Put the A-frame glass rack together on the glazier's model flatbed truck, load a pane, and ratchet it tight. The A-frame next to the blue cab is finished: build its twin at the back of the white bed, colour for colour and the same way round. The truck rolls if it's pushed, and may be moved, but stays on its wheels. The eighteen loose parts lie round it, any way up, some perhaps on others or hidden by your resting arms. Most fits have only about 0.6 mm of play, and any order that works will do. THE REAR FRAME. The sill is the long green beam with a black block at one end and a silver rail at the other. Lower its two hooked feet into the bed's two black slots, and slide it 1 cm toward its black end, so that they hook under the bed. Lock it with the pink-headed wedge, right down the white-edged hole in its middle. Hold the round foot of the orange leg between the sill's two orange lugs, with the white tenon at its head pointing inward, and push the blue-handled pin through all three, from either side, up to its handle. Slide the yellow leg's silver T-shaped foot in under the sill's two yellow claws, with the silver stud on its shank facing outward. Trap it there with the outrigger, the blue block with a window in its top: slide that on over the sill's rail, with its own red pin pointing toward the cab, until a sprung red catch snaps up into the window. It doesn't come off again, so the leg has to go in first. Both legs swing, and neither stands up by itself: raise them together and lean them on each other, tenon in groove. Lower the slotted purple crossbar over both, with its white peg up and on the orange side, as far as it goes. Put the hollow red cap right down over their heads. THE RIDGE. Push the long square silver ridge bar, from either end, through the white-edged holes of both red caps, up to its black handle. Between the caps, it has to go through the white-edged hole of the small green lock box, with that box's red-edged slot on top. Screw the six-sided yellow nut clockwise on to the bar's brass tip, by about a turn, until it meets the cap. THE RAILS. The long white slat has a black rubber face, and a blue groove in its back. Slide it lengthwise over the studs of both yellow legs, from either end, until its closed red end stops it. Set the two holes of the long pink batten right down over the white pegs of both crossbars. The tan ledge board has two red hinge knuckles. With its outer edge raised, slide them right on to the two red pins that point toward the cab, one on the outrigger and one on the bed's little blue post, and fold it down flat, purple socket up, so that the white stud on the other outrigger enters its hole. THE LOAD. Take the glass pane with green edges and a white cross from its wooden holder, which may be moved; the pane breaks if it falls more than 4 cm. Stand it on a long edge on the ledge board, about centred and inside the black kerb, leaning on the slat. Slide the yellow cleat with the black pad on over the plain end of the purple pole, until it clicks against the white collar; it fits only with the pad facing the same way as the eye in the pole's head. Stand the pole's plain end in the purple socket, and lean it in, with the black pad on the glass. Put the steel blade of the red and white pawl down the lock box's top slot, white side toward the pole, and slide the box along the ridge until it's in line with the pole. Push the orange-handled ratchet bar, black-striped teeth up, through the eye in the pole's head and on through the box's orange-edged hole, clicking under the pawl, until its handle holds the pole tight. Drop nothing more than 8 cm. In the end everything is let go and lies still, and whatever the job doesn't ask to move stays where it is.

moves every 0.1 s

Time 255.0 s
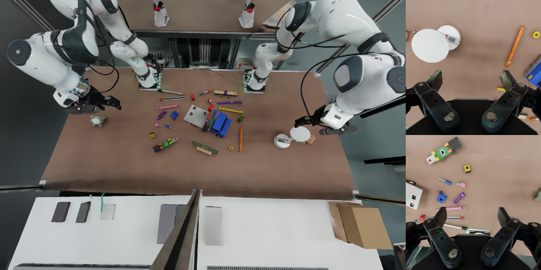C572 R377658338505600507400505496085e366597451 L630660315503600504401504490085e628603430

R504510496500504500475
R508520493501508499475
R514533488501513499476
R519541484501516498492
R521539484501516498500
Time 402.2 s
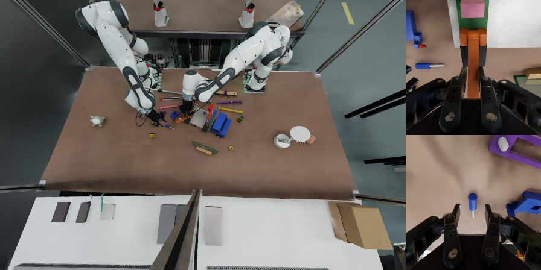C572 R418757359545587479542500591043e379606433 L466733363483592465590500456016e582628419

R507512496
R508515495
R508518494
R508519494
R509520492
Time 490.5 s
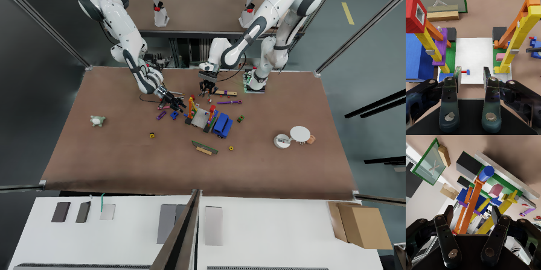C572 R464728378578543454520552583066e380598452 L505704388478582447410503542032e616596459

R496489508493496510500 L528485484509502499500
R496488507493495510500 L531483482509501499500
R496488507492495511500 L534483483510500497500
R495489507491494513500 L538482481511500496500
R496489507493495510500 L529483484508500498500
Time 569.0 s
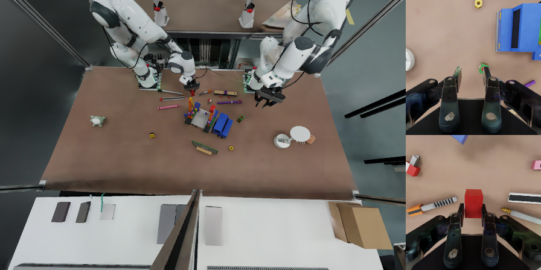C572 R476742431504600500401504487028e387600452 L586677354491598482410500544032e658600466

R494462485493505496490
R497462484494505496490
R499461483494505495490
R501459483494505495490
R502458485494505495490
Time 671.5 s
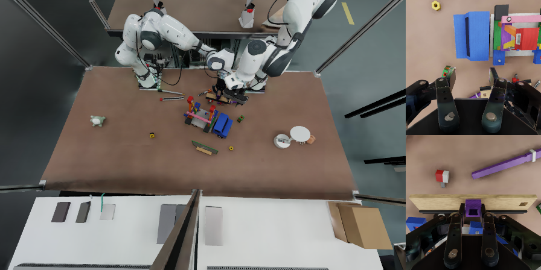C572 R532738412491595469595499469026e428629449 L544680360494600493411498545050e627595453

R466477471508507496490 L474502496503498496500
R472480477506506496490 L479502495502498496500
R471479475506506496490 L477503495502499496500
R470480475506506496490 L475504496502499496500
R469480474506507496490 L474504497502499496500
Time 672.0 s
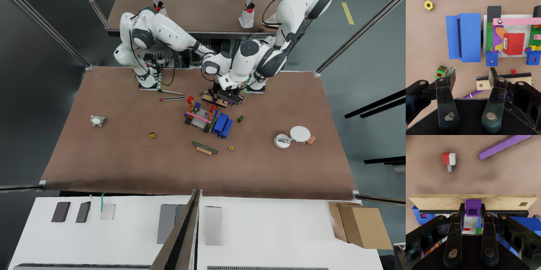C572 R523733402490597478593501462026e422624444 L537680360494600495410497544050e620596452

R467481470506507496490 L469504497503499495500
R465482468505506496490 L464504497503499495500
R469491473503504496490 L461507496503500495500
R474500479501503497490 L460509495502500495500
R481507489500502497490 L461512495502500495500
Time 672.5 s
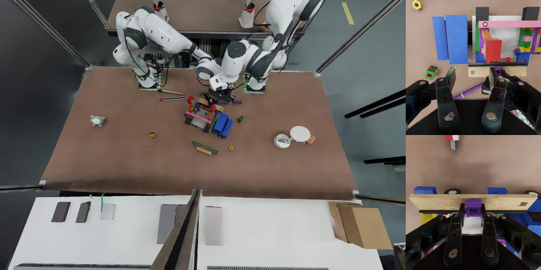C572 R515731391490598484591502458026e416621440 L527680362496600498410497544050e611598451

R487511495500501497490 L462512495502500495500
R491506498500501497490 L470520494501500496500
R493501497499501497490 L477525494501500496500
R495498496499501497490 L485528494501500497500
R495496495499501497490 L489527493
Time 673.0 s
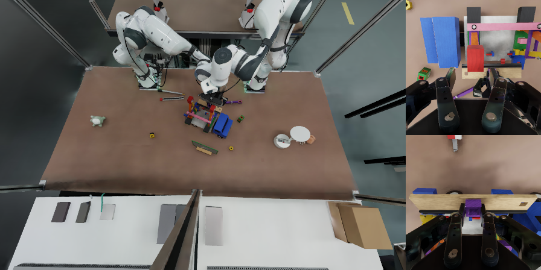C572 R513735391490598484591503458026e416621440 L518687363499600500410499544050e600601450

R495496495499501497490 L492524491
R495496495499501497490 L494521491
R494496495 L495520492
R493495497 L496517494
R494494499 L496517495
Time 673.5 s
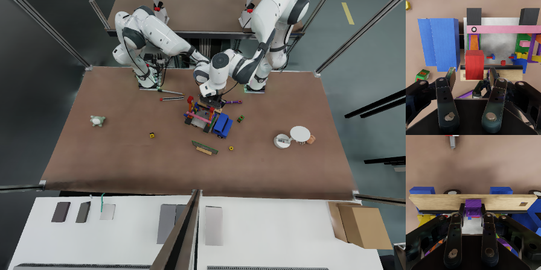C572 R512735389492598484590500457026e415620439 L517691362500600500410500543050e598602449

R496495501 L496517495
R498497502 L496518495
L496518494
R501502501 L496516494
R502502500 L496514494
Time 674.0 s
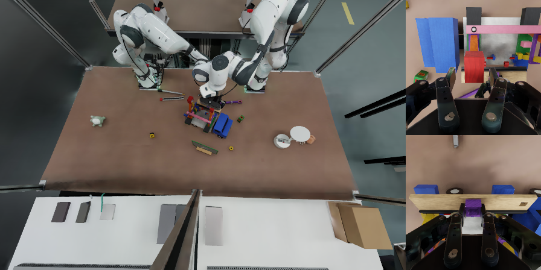C572 R511733390493598484591500458026e413619440 L517694362500600500410500543050e597602449

R503502500 L496512494
R503501500 L496510494
R503501500 L497509495
R503501500 L498506496
R503501499 L498502497
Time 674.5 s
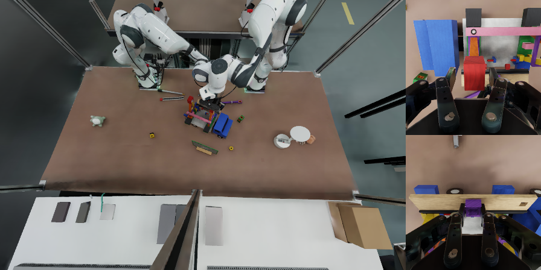C572 R511733390493598484591500458026e413619440 L516697361500600500410500544050e595603448

R503501499 L498499498
R503501499 L498496499
R503501499 L498496499
R503501499 L499497499
R503501499
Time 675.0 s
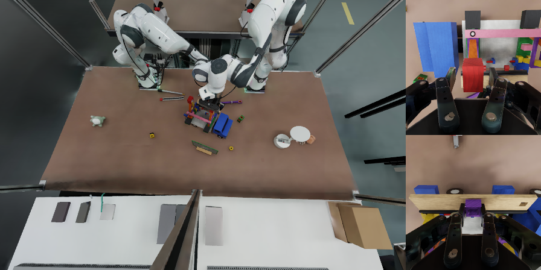C572 R511734390493598484591500458026e414619440 L515696361499600499410499544050e595604448

R503501499
R502501499 L501501501
R502502499 L501501502
R501502499 L501500502
R501502500
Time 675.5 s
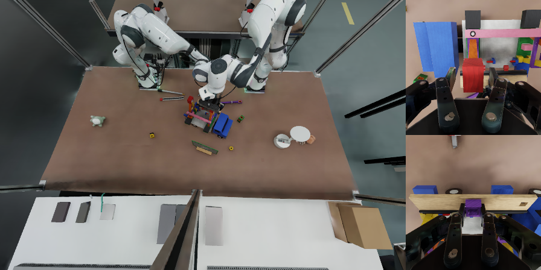C572 R512734389493598484590500457026e414619440 L515697361499600500410500544050e595604448

hold
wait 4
R498502498
R497504496
R496506495
R496508494
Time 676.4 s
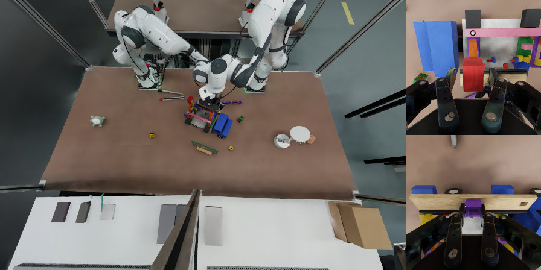C572 R511735389492598484590500457026e414620440 L515696361500600500410500544050e595604448

R497509493
R497509493
R499507494
R499504495
R500502496
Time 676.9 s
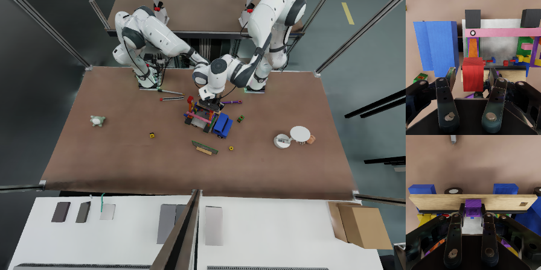C572 R510737387492598484590501456026e415620439 L515696361500600500410500544050e595604448

R500501497
R500501497
R500501497
R500501497
R499501497
R499501498
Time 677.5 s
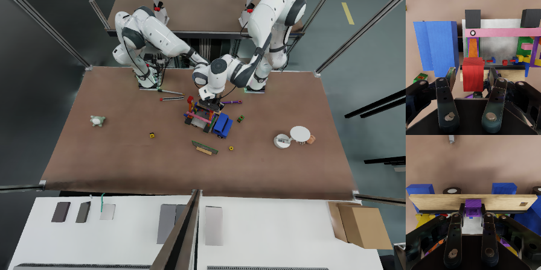C572 R511737387492598484590500456026e415621439 L515696361500600500410500544050e595604448

hold
hold
hold
hold
hold
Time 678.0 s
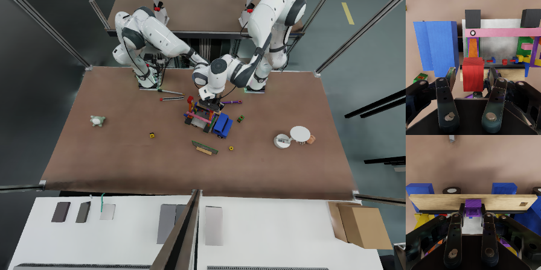C572 R511737387493598484590500457026e415621439 L515696361500600500410500544050e595604448

hold
hold
L501500500500500500460
L501500500500500500460
L501500500500500500460
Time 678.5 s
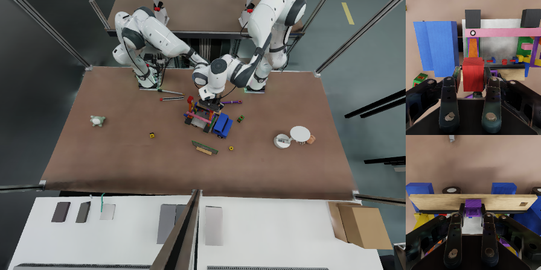C572 R511737386493598484590500457026e415621438 L516696361500600500410500544032e595604448

L501500500500500500466
L501500500500500500471
L500500500500500500471
L500500500500500500471
hold
R497500501
R494500503
R494500502
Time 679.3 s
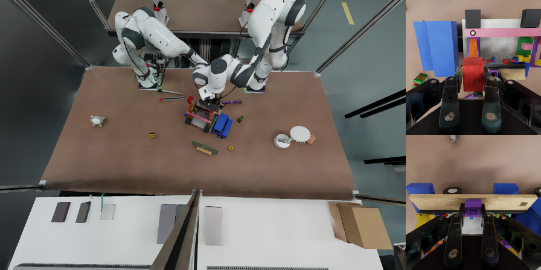C572 R510738387492598484590500457026e415621438 L516696361500600500410500544029e595604448

R495498502
R496496501
R497495501
R498495501
R498495501
R497495501
R497495501
R497496501
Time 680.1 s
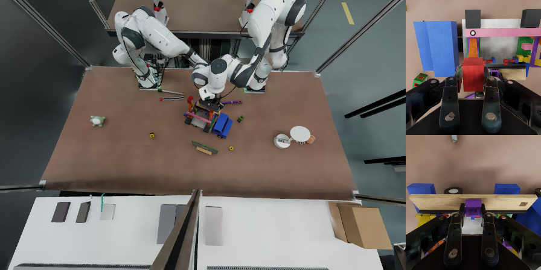C572 R510738387493598484591500458026e414620439 L516696361500600500410500544029e595604448

R498497501
hold
hold
hold
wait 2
R500502499
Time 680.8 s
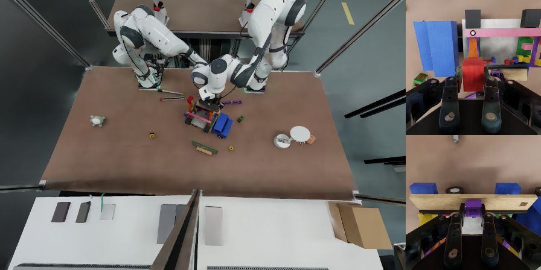C572 R509737387493598484591500458026e414619439 L516696361500600500410500544029e595604448

R500502499
R500502499
R500502499
hold
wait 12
R502498500
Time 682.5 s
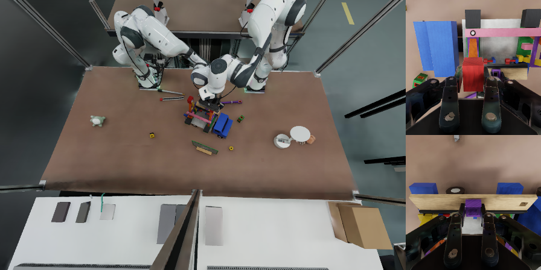C572 R508738387492598484590500457026e414620439 L516696361500600500410500544029e595604448

R502497500
R503498500
R504498500
R504498500
R504498500
R504498500
R504498500
R503498500
R503498500
R502499501
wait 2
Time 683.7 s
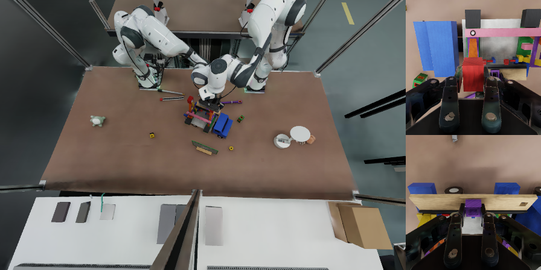C572 R509737387493598483590499457026e414620439 L516696361500600500410500544029e595604448

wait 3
R498501500
R496501501
R495501502
R493501502
R492501503
R491501504
R489501504
R488500505
R489500504
R489499504
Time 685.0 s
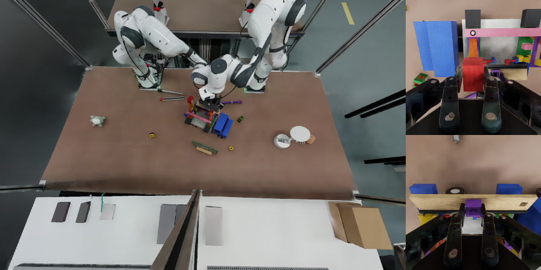C572 R509738388492598484590500457026e414620439 L516696361500600500410500544029e595604448

R490498503
R490498503
R490498503
R490498503
R490498504
R490498504
R492497504
R497497503
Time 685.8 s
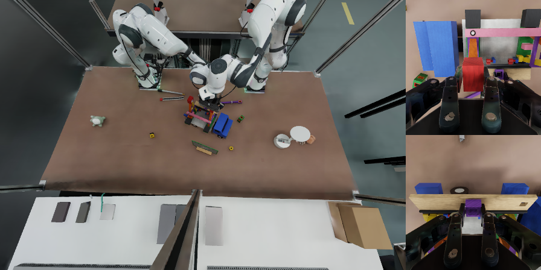C572 R506738389492598483590500457026e412618440 L516696361500600500410500544029e595604448

R501497500
R504498499
R505498499
R505498499
R505498499
R505498499
R505498499
R505498499
R505498499
R503498500
R501498501
R499498502
R497498502
R495499503
R494499504
R492500505
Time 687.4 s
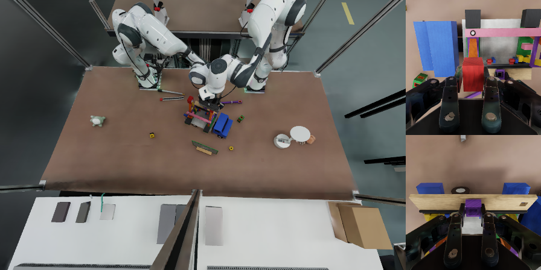C572 R505738389492598484590500457026e412617440 L516696361500600500410500544029e595604448

R490501506
R490501506
R490501506
R490501506
R490501506
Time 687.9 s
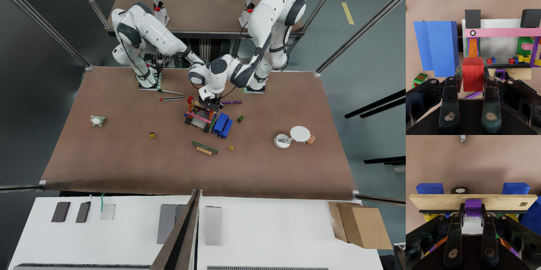C572 R505738389494598483590499457026e411617440 L516696361500600500410500544029e595604448

R490501506
R490501506
R490501506
R490501506
R490501506
R488505507501502503490
R485508508501504503490
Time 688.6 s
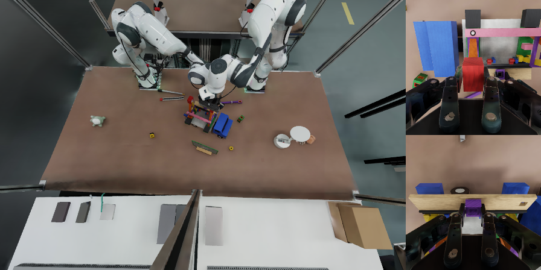C572 R505738389494598483590498457026e411616440 L516696361500600500410500544029e595604448

R486508509501503504490
R486507510502502505490
R486506510502501505490
R486505510502500506490
R488504509502498505490
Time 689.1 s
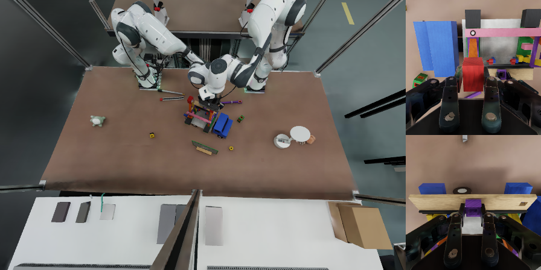C572 R504738389493598483590499457026e411616440 L516696361500600500410500544029e595604448

R489503507502497504490
R488503507501496502490
R487502506501496501490
R487503505500497500490
R487503504
R487505504500499501490
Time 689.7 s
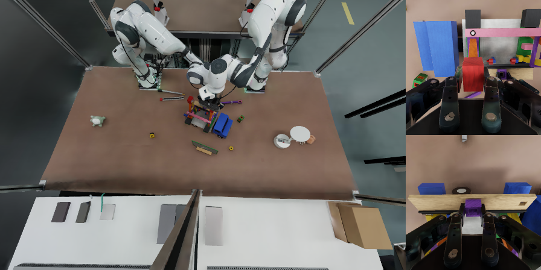C572 R504738389496598483590496457026e410615441 L516696361500600500410500544029e595604448

R487506503500500501490
R488507504500501502490
R488508504500503503490
R489507505501501504490
R489506506501500505490
R489506506501500505490
R489506506501500505490
R489506506501500505490
R489506506501500505490
R489506506501500505490
R489506506501500505490
R489506506501500505490
R489506506501500505490
R491505506499500507490
R494504505496500508490
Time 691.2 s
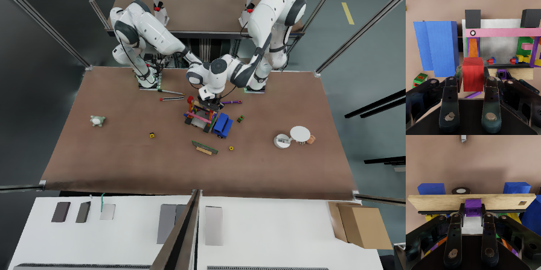C572 R504738389497598483590496457026e409615441 L515696361500600500410500544029e595604448

R497503505493500509490
R500502504491501510490
R501503504490501510490 L502500499
R502503503490501509490 L503500498
R502504503490501508490 L503500498
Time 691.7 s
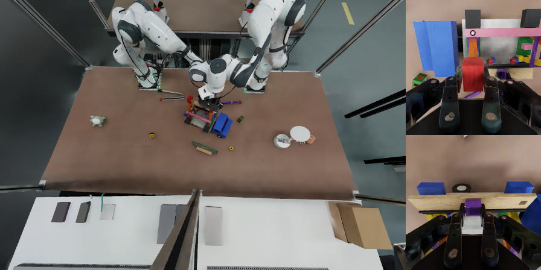C572 R504739390490596473590497457026e412616443 L515696362500600500410500544029e595604448

R502504503490500508490 L503500498
R502505503489500509490 L503500498
R502505503488501509490 L503500498
R502506503487501510490 L503500498
R502507503486501510490 L503500498
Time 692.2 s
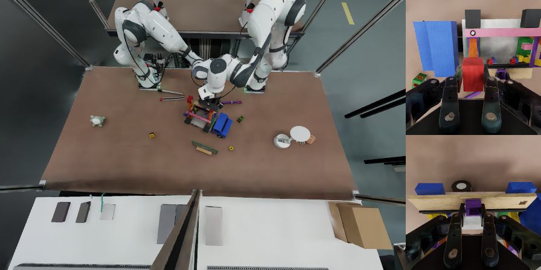C572 R504740391485592463590498457026e415617446 L515696362500600500410500544029e595604448

R502506502487501509490 L503500498
R502506502488501509490 L503500498
R501505502492501507490 L503500498
R501504501494501506490 L503500498
R501503501496500504490 L503500498
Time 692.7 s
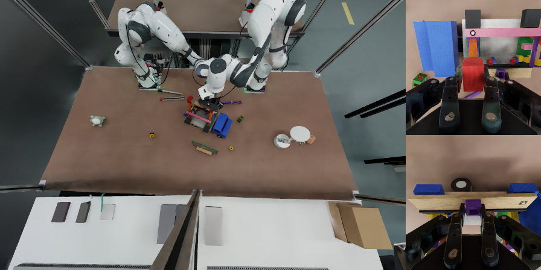C572 R504741391480586454590498457026e419620448 L515696362500600500410500544029e595604448

R501503501497500504490 L503500498
R501503501497500504490 L503500498
R501503501497500504490 L503500498
R501503501497500504490 L503500498
R501503501497500504490 L503500498
R501502501498500503490 L503500498500500500520
R500501501498500502490 L503500498500500500520
L503500498500500500520
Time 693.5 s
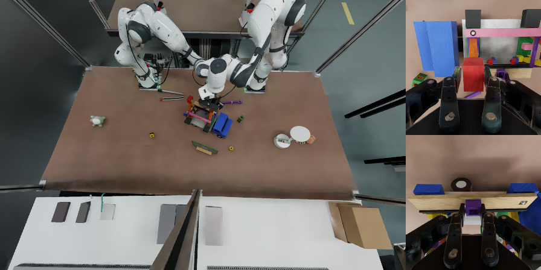C572 R504741391479586453590498457026e419620448 L515696361500600500410500544040e595604448

L503500498500500500515
hold
L499501502
R500501501498500502516 L499501502
R501501501499500502516 L499501502
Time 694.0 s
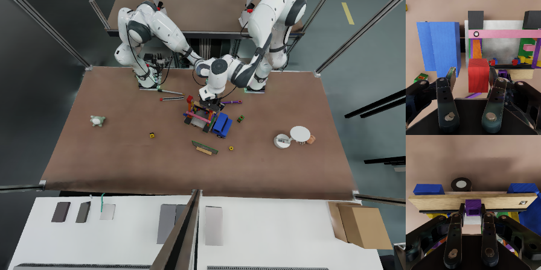C572 R504741391479586453590499457029e419620449 L516696360500600500410500544049e595604448

R501501500499500501516 L499501502
R502501500499500501509 L499501502
R502501496 L499501502
R501501493 L499501502
R501502492 L499501502
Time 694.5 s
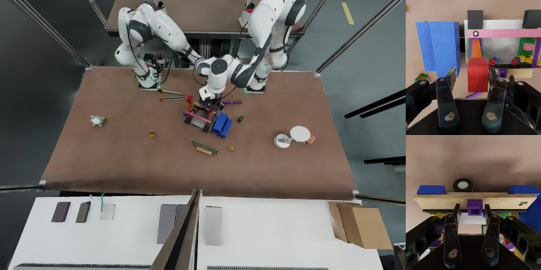C572 R504740392478585452590500457042e420620450 L516696361500600500410500544049e595604448

R502502494
R503503497
R503503500
R503504500
R503504500
R503504500
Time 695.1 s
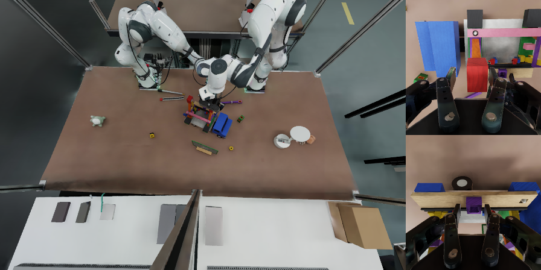C572 R504740391477585452590499456042e420620449 L516697361500600500410500544049e595604448

R503503500
R502502500
hold
hold
hold
hold
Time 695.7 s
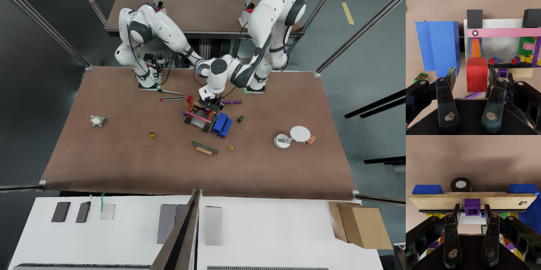C572 R504741391478585452590499457042e421621449 L516697361500600500410500544049e595604448

hold
hold
hold
R502490506
R504480511
R495471520501504497500
